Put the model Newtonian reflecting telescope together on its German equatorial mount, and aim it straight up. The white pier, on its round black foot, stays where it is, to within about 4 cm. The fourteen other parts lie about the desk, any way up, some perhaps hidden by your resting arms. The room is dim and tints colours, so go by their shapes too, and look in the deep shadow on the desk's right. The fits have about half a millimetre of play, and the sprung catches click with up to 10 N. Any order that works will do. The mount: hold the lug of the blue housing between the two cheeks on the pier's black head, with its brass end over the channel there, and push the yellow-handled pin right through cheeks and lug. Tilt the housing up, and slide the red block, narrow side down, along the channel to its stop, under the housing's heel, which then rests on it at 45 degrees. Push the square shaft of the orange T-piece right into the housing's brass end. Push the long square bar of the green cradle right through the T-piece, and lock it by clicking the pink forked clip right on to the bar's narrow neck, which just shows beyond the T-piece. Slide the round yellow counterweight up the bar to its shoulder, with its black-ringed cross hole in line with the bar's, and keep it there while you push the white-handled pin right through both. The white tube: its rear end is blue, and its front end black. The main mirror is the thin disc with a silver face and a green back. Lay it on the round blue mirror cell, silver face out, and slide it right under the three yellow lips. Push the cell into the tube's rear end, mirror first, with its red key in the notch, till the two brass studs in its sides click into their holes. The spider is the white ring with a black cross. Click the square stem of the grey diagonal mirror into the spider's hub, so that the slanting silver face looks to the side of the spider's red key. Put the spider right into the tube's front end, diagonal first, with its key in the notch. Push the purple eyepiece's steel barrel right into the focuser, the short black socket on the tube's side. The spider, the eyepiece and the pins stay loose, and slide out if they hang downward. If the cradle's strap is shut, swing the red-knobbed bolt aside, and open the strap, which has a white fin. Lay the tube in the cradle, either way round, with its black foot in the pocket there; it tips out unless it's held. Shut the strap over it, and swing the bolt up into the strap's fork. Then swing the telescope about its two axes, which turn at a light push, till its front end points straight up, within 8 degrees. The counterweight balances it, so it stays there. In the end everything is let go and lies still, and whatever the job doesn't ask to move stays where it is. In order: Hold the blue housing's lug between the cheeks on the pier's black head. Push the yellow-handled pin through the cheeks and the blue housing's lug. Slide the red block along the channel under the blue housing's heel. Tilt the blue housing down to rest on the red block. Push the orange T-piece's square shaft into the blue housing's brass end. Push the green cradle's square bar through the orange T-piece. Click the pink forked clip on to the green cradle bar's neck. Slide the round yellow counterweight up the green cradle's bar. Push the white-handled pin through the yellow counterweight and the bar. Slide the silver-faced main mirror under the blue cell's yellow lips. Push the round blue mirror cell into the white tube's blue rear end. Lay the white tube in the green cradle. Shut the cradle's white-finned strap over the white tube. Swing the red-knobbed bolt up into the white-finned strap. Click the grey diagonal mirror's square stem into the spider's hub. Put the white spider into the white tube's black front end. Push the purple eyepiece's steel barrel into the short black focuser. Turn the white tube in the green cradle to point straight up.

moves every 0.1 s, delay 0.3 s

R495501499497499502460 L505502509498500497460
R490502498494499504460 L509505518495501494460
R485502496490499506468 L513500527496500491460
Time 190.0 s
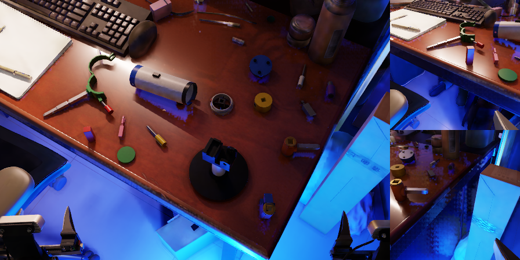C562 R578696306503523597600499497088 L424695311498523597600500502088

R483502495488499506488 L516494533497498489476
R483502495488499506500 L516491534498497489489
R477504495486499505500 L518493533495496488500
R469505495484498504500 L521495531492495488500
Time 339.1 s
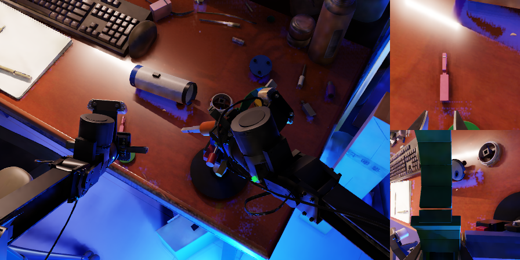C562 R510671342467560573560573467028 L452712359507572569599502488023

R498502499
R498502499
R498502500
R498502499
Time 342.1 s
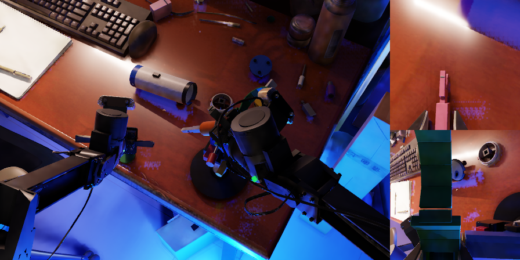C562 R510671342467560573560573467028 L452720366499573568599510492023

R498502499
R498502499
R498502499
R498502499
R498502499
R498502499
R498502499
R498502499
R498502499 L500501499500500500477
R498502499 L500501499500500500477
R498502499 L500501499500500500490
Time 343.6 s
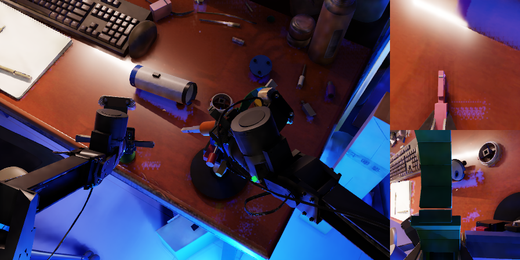C562 R510671342467560573560573467028 L453720366499573569599510491008

R498502499
R498502499
R498502499
R498502499
R498502499
R498502499
R498502499
R498502499
R498502499 L500495499
R498502499 L500490499
R498502499 L502478500500504502492
R498502499 L505466503501507503492
R498502499 L509466503503513505492
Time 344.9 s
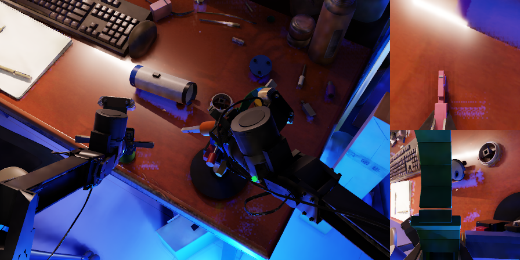C562 R510671342467560573560573467028 L452720365499574567599510491008

R498502499 L511476501502517508492
R498502499 L512483499502520509492
R498502499 L513482500503520509492
R498502499 L514480501504520509492
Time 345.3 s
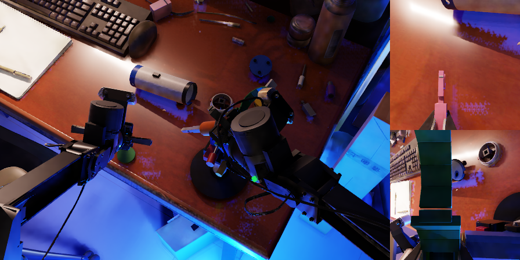C562 R510671342467560573560573467028 L454711364503574567596517477008

R498502499 L513481501504520509492
R498502499 L513481501505521508492
R498502499 L514481501506521508492
R498502499 L514481501506520508492
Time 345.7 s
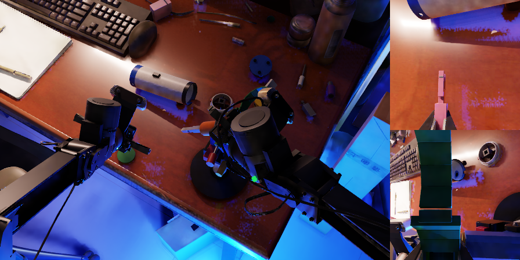C562 R510671342467560573560573467028 L457707363510574566585528455008

R498502499 L513480501506520509492
R498502499 L514480501507520509492
R498502499 L514480501507520508492
R498502499 L514481501507520508492
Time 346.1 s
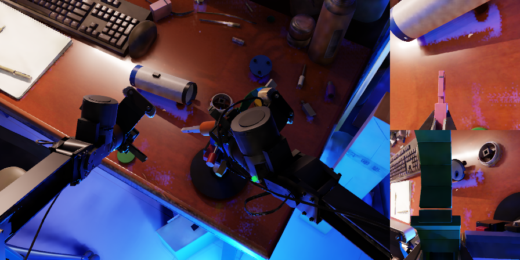C562 R510671342467560573560573467028 L460703362518573566570537439008

R498502499 L514480500508520508492
R498502499 L514480500509520508492
R498502499 L515480500509520508492
R498502499 L515480500509520508492
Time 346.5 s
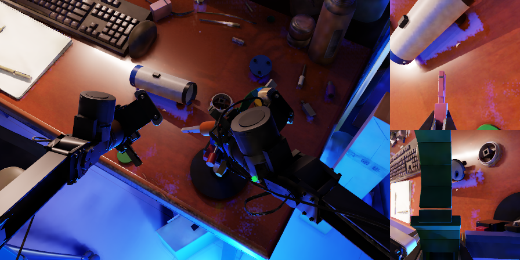C562 R510671342467560573560573467028 L463698361526572565546549426008

R498502499 L514480500509520507492
R498502499 L514480500510520507492
R498502499 L515481500510520507492
R498502499 L515480500511520507492
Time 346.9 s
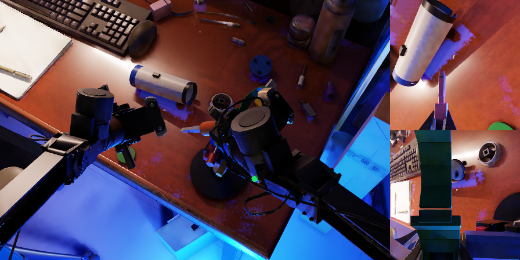C562 R510671342467560573560573467028 L467693360534570563522560423008

R498502499 L514480499511520507492
R498502499 L514480499512519507492
R498502499 L514480499512519507492
R498502499 L514480499512519507492
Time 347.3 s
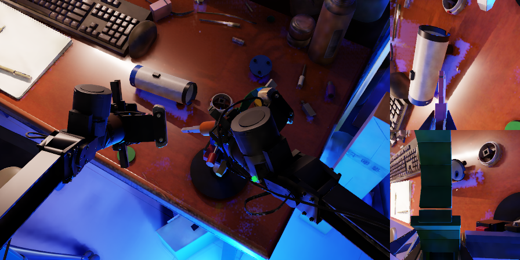C562 R510671342467560573560573467028 L471689359542567561497568427009

R498502499 L514480498512519507492
R498502499 L514480498513519506492
R498502499 L515480498513519506492
R498502499 L515480498513519506492
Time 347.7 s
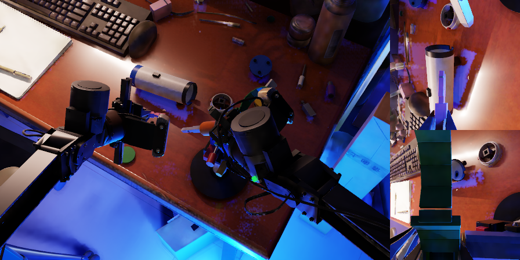C562 R510671342467560573560573467028 L474685358549564559474575439009

R498502499 L514480498514518506492
R498502499 L514481497514518506492
R498502499 L515480497514518506492
R498502499 L515480497515518505492
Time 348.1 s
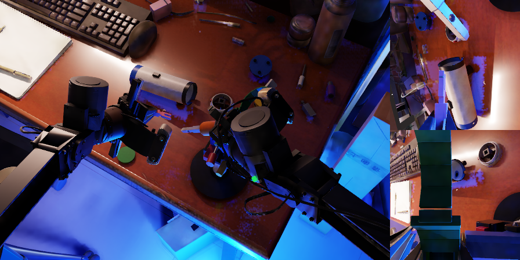C562 R510671342467560573560573467028 L478681357556561556456579457008

R498502499 L515480497515518505492
R498502499 L515480498515518505492
R498502499 L515480497516518505492
R498502499 L514483496515518505492
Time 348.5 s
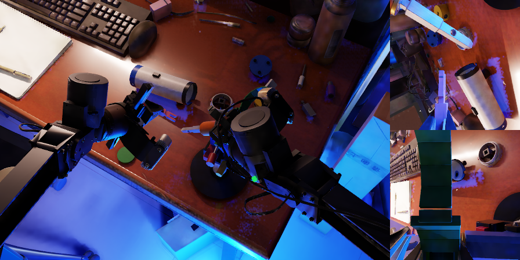C562 R510671342467560573560573467028 L481677355562558552443579480008

R498502499 L514484496515518505492
R498502499 L515483497516517504492
R498502499 L516485496516517504492
R498502499 L516487496514515503492
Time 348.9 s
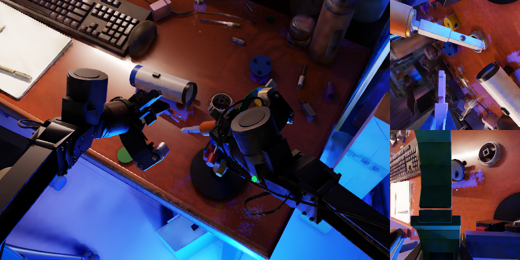C562 R510671342467560573560573467028 L485672354569554549435576507008

R498502499 L514489497512512502492
R498502499 L511491499509508501492
R498502499 L509494499506505500492
R498502499 L509497499504503498492
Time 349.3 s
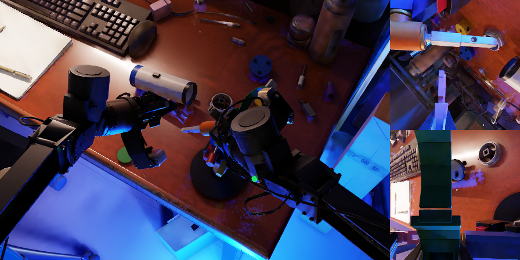C562 R510671342467560573560573467028 L489670352574551544434570529008

R498502499 L509499499503502498492
R498502499 L508498499
R498502499 L507495500
R498502499 L504495501
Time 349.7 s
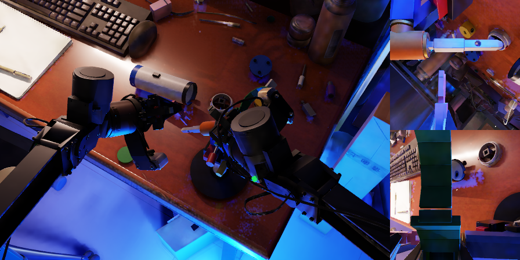C562 R510671342467560573560573467028 L491671351575550543435568534009

R498502499 L503494502
R498502499 L503494502
R498502499 L503494502
R498502499 L503494502
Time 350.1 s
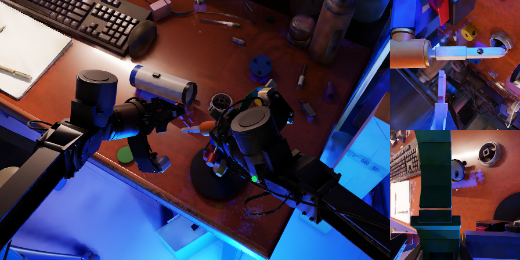C562 R510671342467560573560573467028 L492671351575550543435568535009

R498502499 L503494502
R498502499 L502495501
R498502499 L501496501
R498502499 L501497501
R498502499 L501497501
R498502499 L501497501
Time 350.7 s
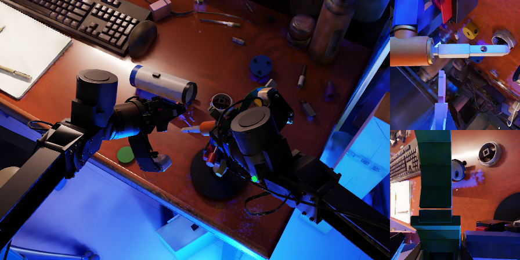C562 R510671342467560573560573467028 L492670351576549543436568535009

R498502499 L501497501
R498502499 L501497500
R498502499
R498502499
R498502499
R498502499 L501500500
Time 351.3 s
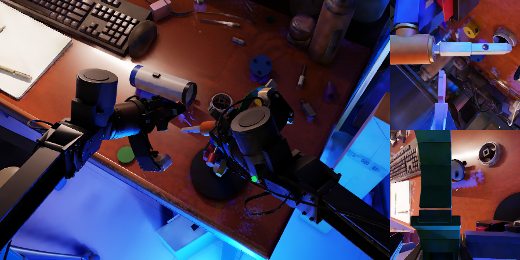C562 R510671342467560573560573467028 L493670351576548544436568535009

R498502499 L503500500501500499492
R498502499 L503501500502500498492
R498502499 L503503499502499498492
R498502499 L502503499
R498502499 L503502499
R498502499 L502503499
R498502499 L502504498
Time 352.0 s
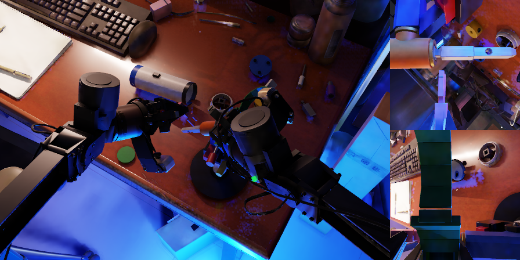C562 R510671342467560573560573467028 L494671351577546545437569536009

R498502499 L502502498
R498502499 L502500498
R498502499 L502500498
R498502499 L502500498
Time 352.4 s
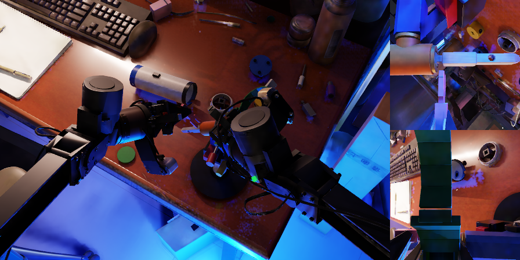C562 R510671342467560573560573467028 L495671350577546545437569537009

R498502499
R498502499
R498502499
R498502499
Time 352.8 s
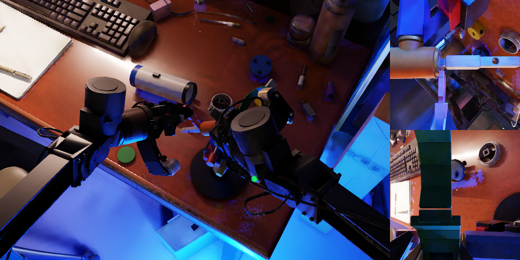C562 R510671342467560573560573467028 L496671350576546545437569536009

R498502499
R498502499
R498502499
R498502499
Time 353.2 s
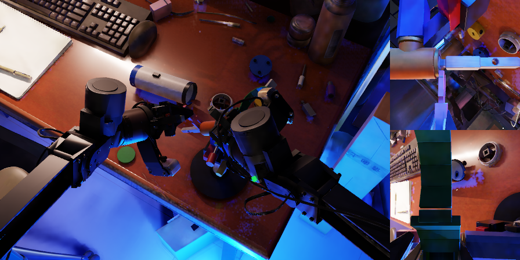C562 R510671342467560573560573467028 L496671350576546546437569536009

R498502499
R498502499
R498502499
R498502499
R498502499
R498502499 L501500500
R498502499 L502501499
R498502499 L503503499
R498502499 L504503499
R498502499 L503502499
R498502499 L503502499
R498502499 L504503499
R498502499 L504504498500500499492
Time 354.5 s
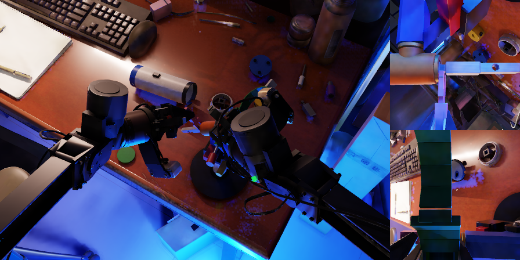C562 R510671342467560573560573467028 L497672349576546546437569536009

R498502499 L504503498
R498502499 L503502498
R498502499 L503503498
R498502499 L503503498
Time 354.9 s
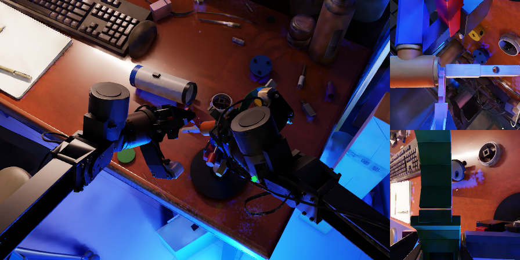C562 R510671342467560573560573467028 L497673349576545547437569536009

R498502499 L503502498
R498502499 L503503498
R498502499 L503503498
R498502499 L503503498
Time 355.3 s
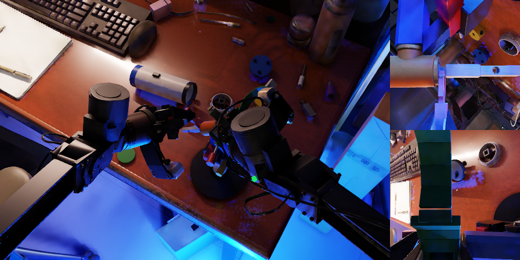C562 R510671342467560573560573467028 L497673349576545547437569536009

R498502499 L503503498
R498502499 L503503498
R498502499 L503502498
R498502498 L503502498
R498502499 L503502498
R498502499 L503503498
R498502498 L504504498
R498502498 L505505497
R498502498 L505506497
R498502498 L506507496
R498502497 L507508495
R498502497 L507509495
R497502496 L508510494497502501492
